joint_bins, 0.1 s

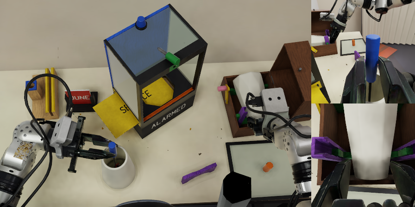R joints -35 -66 12 7 70 63 -3, 336 -286 55, 56 5 -83, 9 -100 0, 47. L joints -40 61 -28 5 -61 2 -79, 235 69 171, -20 -98 -4, -98 20 0, 14. Camera -9 2 875, 44 -4 -90, -5 -100 1

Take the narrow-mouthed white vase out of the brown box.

127 128 128 128 128 129 128 9 128 128 128 127 128 128 129 0
